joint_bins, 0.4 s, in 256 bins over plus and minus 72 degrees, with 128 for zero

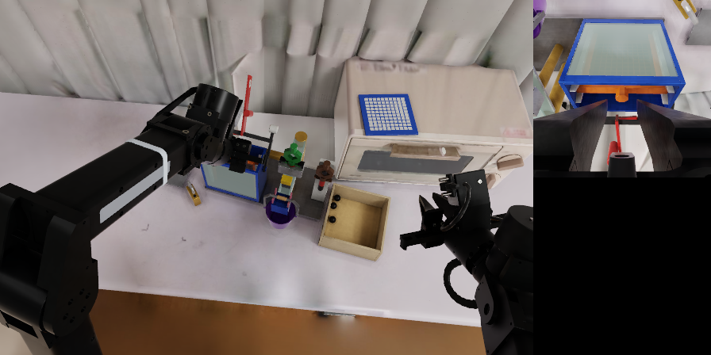R joints -14 58 34 -8 -25 -14, 328 -244 252, 83 24 -50, -27 96 0, 22. L joints -22 109 80 -29 -4 -4, 451 101 162, 48 -12 -87, 23 97 -1, 31. Camera 38 2 822, 48 3 -87, 6 -100 0

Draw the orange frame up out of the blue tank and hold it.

128 128 128 128 128 128 67 129 135 128 135 128 129 92
